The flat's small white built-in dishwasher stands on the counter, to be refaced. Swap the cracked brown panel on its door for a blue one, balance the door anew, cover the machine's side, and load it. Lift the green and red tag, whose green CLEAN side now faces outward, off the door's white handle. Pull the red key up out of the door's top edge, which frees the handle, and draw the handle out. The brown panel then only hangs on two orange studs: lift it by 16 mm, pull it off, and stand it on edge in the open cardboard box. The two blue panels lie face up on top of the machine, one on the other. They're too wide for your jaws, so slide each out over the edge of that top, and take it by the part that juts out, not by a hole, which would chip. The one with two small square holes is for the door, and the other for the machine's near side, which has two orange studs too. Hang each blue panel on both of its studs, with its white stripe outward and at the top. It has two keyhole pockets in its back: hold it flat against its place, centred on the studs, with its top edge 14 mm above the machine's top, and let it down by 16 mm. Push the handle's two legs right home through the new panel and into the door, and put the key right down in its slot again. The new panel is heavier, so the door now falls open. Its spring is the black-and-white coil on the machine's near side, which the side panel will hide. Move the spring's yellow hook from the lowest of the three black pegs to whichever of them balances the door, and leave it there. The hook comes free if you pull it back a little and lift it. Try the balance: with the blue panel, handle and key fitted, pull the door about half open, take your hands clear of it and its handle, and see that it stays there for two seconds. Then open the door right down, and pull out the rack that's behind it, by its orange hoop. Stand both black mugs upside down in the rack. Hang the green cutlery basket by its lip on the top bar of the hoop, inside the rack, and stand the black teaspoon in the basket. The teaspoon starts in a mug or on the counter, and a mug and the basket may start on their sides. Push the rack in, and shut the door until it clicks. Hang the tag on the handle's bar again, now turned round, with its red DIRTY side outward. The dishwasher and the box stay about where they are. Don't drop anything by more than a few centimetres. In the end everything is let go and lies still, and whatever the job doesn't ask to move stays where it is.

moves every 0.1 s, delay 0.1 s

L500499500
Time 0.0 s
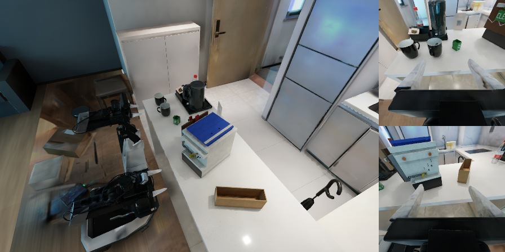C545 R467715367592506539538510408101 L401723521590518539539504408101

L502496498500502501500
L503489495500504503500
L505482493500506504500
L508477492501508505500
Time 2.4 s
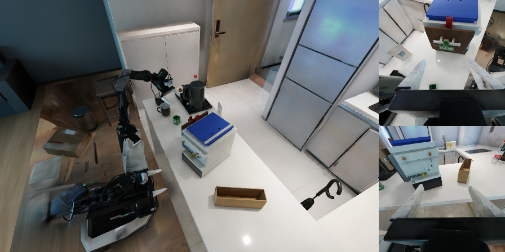C545 R467715367592506539538510408101 L477682495570550449439505421101

L531522481499511503500
L526521484499509503500
L520518486499507502500
L515514489499505501500
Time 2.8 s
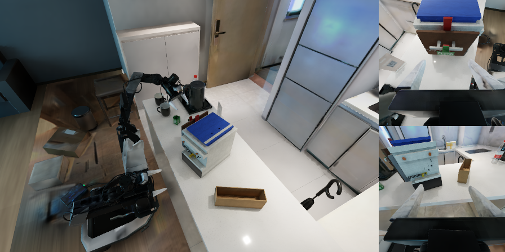C545 R467715367592506539538510408101 L489690489561551440429502430101

L508509493499504501500
L503505496
L501503498
L500502498
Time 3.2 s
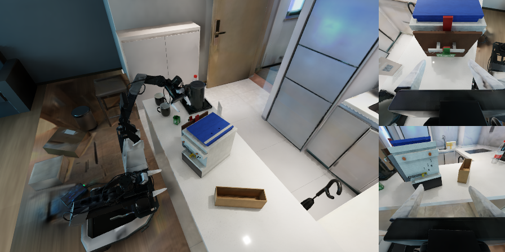C545 R467715367592506539538510408101 L492692488559551437427501432101

L500502498
L500502498
L500503499
L500502499
hold
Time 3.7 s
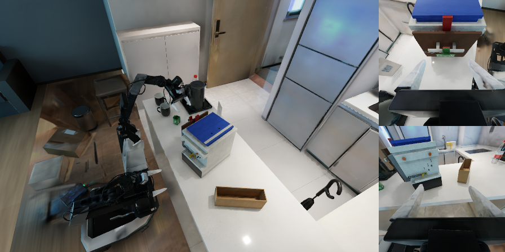C545 R467715367592506539538510408101 L492692487558551437426501433101

hold
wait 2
L508509491500500500460
L515517481500501500460
L516521477500502501460
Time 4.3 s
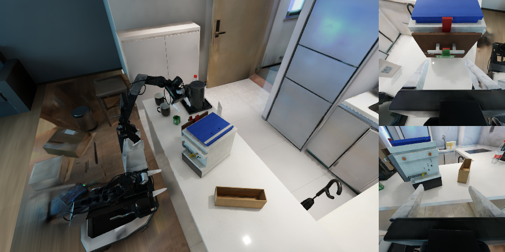C545 R467715367592506539538510408101 L493693485558550436426501433079

L514520481500502502480
L513514486500501500492
L512509488
L509506490
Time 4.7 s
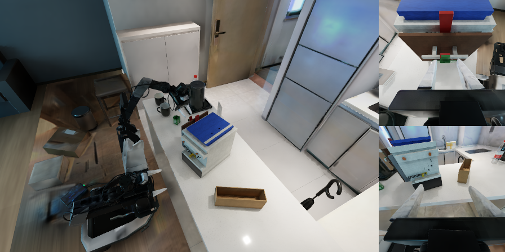C545 R467715367592506539538510408101 L499701478556551435424500435049

L507505493
L506504494
L506503495
L505503495
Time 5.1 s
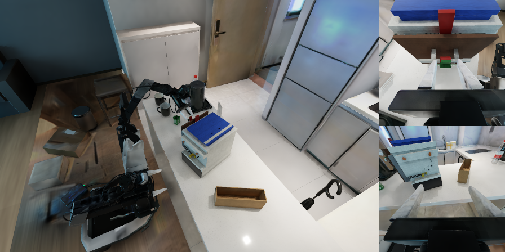C545 R467715367592506539538510408101 L501703475556551435424500435049

L506503495
L506502495
L504501497
L503500499500500499460
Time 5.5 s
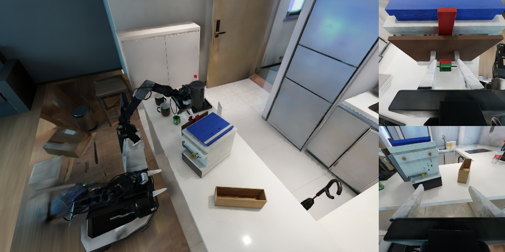C545 R467715367592506539538510408101 L503705473556551434424500435049

L502499501500499499460
L501499501500499500465
L501498501500500500479
L501498500500500500479
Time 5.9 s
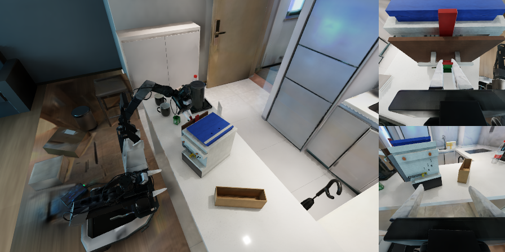C545 R467715367592506539538510408101 L503705473556551435424500435022

L501499501500499499479
hold
hold
hold
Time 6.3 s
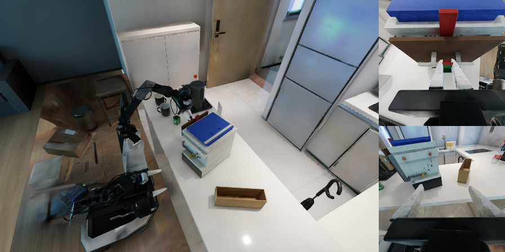C545 R467715367592506539538510408101 L503705473556551435424500435022

hold
L498487502
L496475504
L490482515
L484497525499501497490
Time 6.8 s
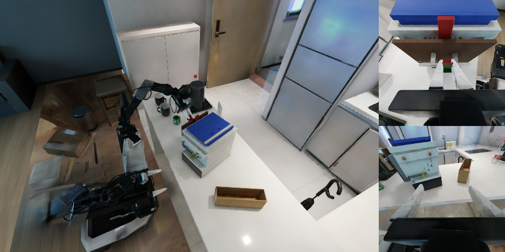C545 R467715367592506539538510408101 L502700474556551435424500435022

L481510530
L490524518497499499490
L497532504495500497490
L498541498495501497490
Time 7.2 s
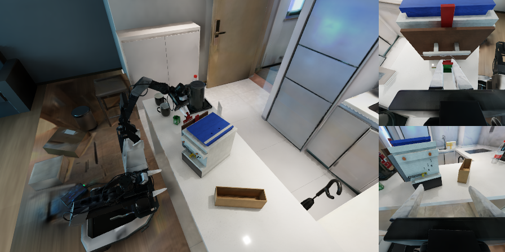C545 R467715367592506539538510408101 L497704481558547433424502435022

L498532499497501499490
L492530499496501499490
L488530498495501497490
L482537497495501498490
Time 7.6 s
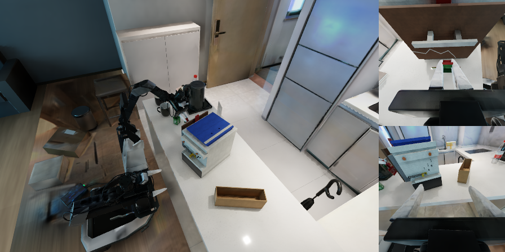C545 R467715367592506539538510408101 L496716479558540430423501437022

L487527499497501499490
L482523499497501499490
L477522498496502497490
L469527497496502498490
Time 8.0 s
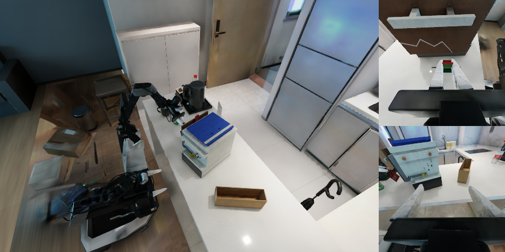C545 R467715367592506539538510408101 L490725478558535426421501438022

L479520499497501499490
L476515499497501499490
L470513499497502497490
L462516498496502498490
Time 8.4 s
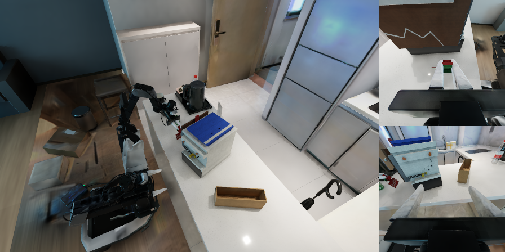C545 R467715367592506539538510408101 L480732476557529423420501440022

L475511500
L478513500498501500490
L477515499498501499490
L481524501
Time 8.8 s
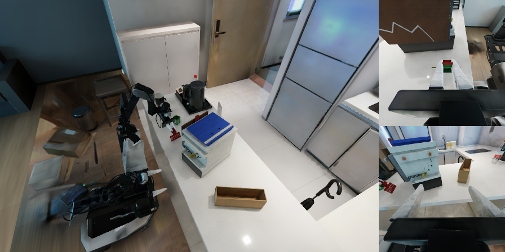C545 R467715367592506539538510408101 L470736475557524421419502442022

L490529503
L492526512504500504490
L488520519506500505490
L487515521507499505490
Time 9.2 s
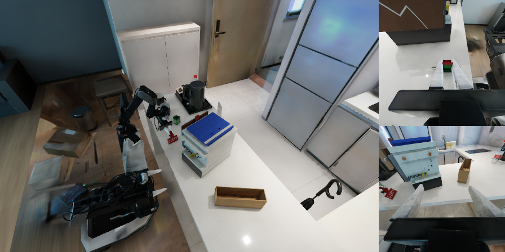C545 R467715367592506539538510408101 L465744477555527421417502444022

L487521521507498507490
L489527519507497509490
L490529516506497509490
L492528513506497508490
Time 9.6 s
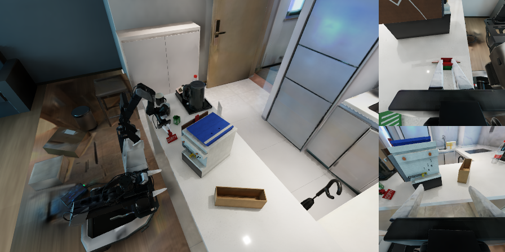C545 R467715367592506539538510408101 L461748482553533422417504445022

L494525509505497507490
L495522506504497507490
L496520505504498506490
L495521505504498506490
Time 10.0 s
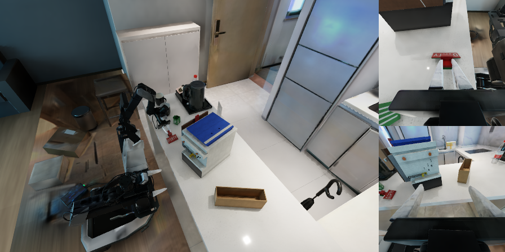C545 R467715367592506539538510408101 L460752485553539424417503444022

L496519505504499505490
L496518505504499505490
L496517504503499505490
L496516504503498505490
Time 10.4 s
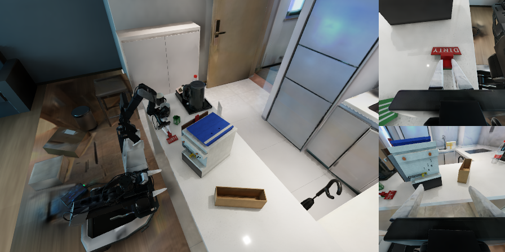C545 R467715367592506539538510408101 L459756486552543426417503444022

L497513503502498504490
L497510503502499503490
L497509503502499503490
L497508502501499503490
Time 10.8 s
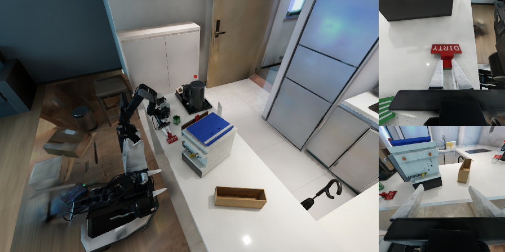C545 R467715367592506539538510408101 L459758486552544427418502443022

L498507502501499503490
L498506502
L498504501
L499502501
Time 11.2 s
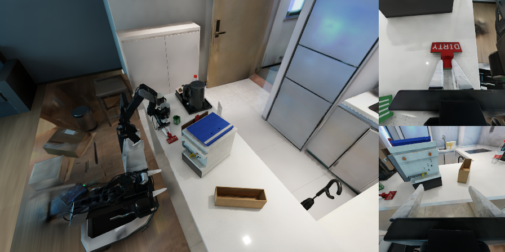C545 R467715367592506539538510408101 L459759487551546427418501443022

hold
hold
hold
L500500500500500500525
L500500500500500500525
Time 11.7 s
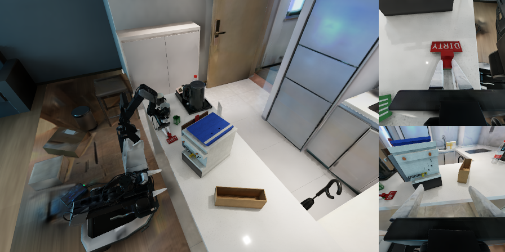C545 R467715367592506539538510408101 L458760487551547428418501443023

L500499499499500499521
L502495499
L502497499
L501498500
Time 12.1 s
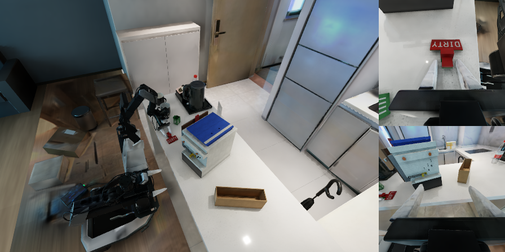C545 R467715367592506539538510408101 L458761487551547428418500442046

L501498500
L502476500
L503455499
L520441500501498493500
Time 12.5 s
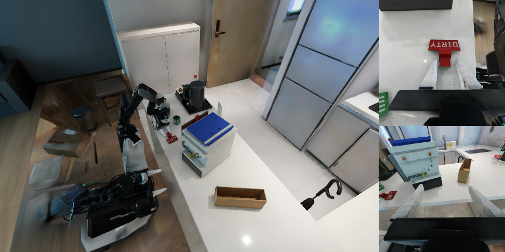C545 R467715367592506539538510408101 L457757487550548428418497442046

L532444499501496491500
L537452495499496491500
L539454492497496491500
L538453490495497492500
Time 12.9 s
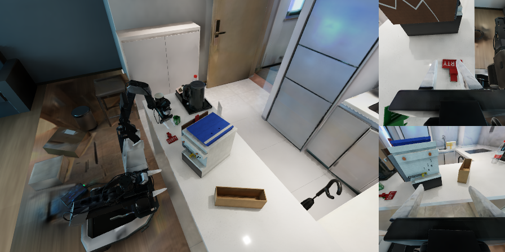C545 R467715367592506539538510408101 L468737487558542430422503437046

L536451489494498492500
L534450487493498492500
L533450485492499492500
L533451482492500493500
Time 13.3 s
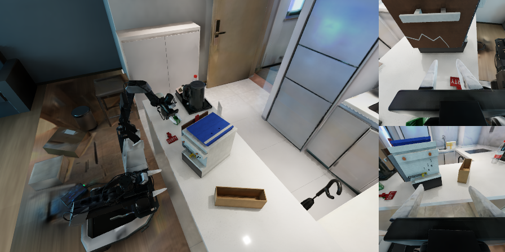C545 R467715367592506539538510408101 L482720484564531430426502433046

L533451481491501493500
L534455479492502494500
L535458477492503495500
L537461474493502494500
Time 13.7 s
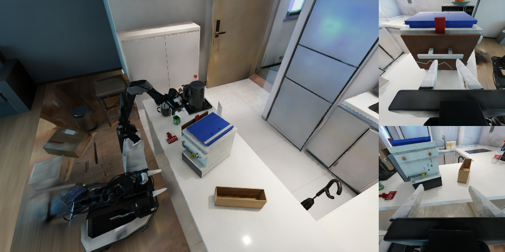C545 R467715367592506539538510408101 L495701477566517427426500433046

L538465472495502493500
L523480480497502496500
L509493490
L501500497
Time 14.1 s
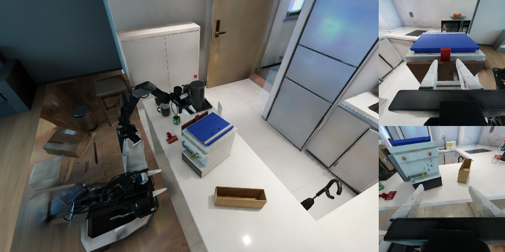C545 R467715367592506539538510408101 L506690470565508424424501435046

L501499498
L501499498
L500500498
L500501498
hold
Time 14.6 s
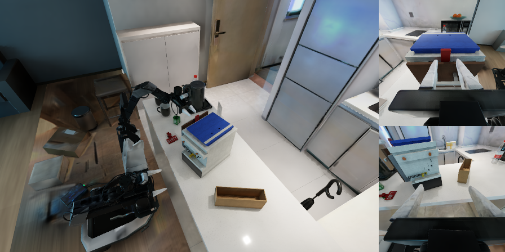C545 R467715367592506539538510408101 L506690470565508424424500435046

hold
hold
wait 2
L506500493
L511501488
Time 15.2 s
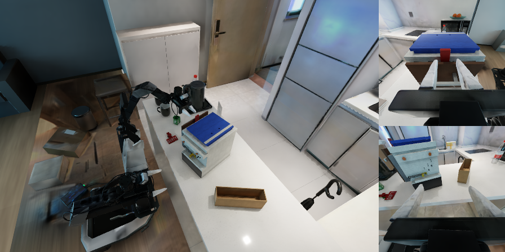C545 R467715367592506539538510408101 L506690469565508425424500435046

L512502485
L507501491
L506500493
L506499494
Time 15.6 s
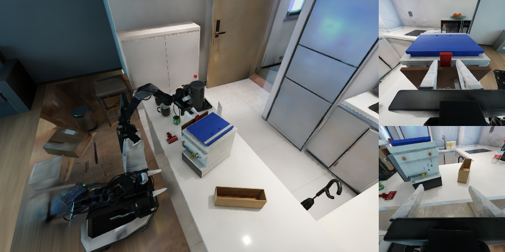C545 R467715367592506539538510408101 L510691465565508424424500435046

L506500493
L506501494
L506500494
L506499494
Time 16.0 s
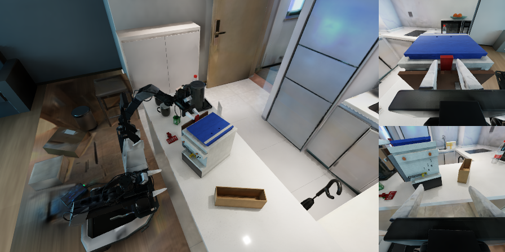C545 R467715367592506539538510408101 L512691463565508424424500435046

L505500494
L503500497500500500460
L501500499500500500460
L500499500500500500468
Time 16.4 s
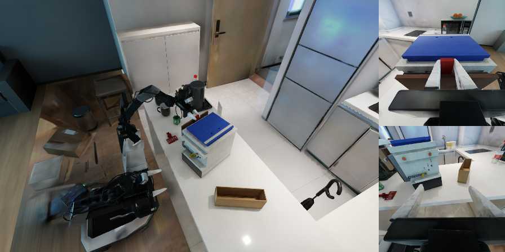C545 R467715367592506539538510408101 L514691461565508424424500435030

L500499500500500500473
L500499500500500500473
L500498500500500500473
hold
hold
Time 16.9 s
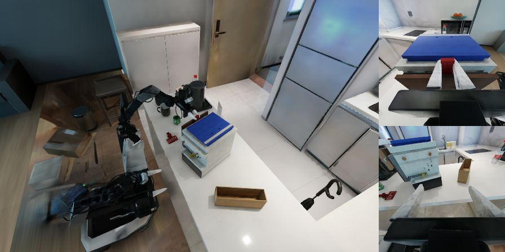C545 R467715367592506539538510408101 L514691461565508424424500435028

hold
hold
L500484500
L500469500
L499457501
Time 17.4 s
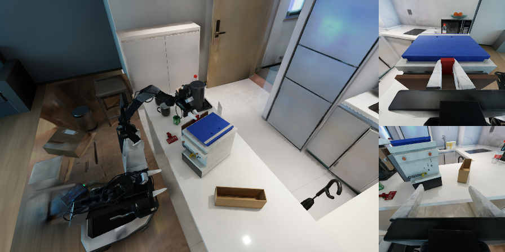C545 R467715367592506539538510408101 L514690461565510425424498435028

L497452502500500497490
L487468512
L477484522501500499490
L474496528
